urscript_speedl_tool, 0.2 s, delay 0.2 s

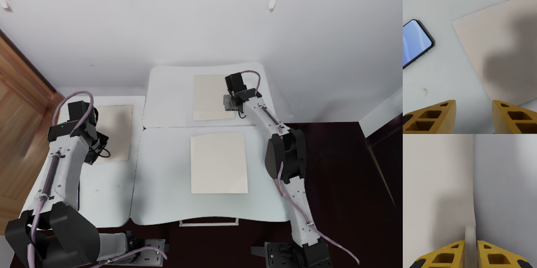R 137 777 566, 2 84 55, 100 -2 0, 9. L -383 657 279, -40 90 16, 36 0 93, 30. Camera 802, -1 88 47, 100 1 0

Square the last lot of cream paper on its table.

speedl(in_tool([0.003, -0.002, -0.001, 0.00, 0.00, 0.00]), a=5) # right
rq_move(174) # right
speedl(in_tool([0.000, 0.000, 0.000, 0.00, 0.00, 0.00]), a=5) # left
rq_move(174) # left
